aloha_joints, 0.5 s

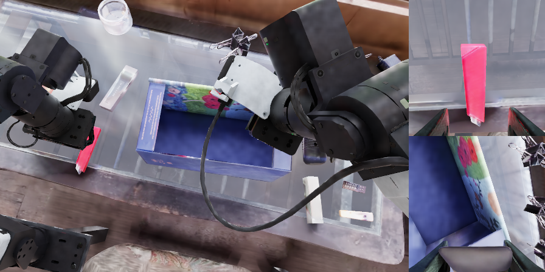R joints 41 97 96 -66 6 -38, 307 -69 213, 36 17 -92, 92 -24 31, 45. L joints -10 82 54 -61 1 -7, 226 270 74, 0 -1 -100, -4 -100 1, 47. Camera 124 4 625, 28 3 -96, 21 -98 3
[-0.172, 1.434, 0.939, -1.072, 0.009, -0.130, 0.48, 0.711, 1.688, 1.668, -1.156, 0.104, -0.664, 0.46]

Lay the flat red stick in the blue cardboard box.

[-0.172, 1.434, 0.942, -1.072, 0.009, -0.130, 0.47, 0.827, 2.045, 2.075, -1.493, 0.119, -0.830, 0.40]
